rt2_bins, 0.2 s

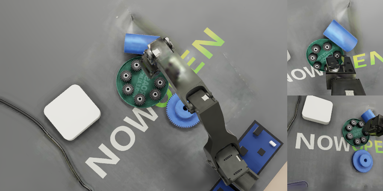R 173 -42 22, 0 0 -100, -27 -96 0, 19. Camera 67 103 714, 12 -14 -98, -76 -65 0

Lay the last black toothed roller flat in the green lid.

0 128 126 133 128 130 127 61
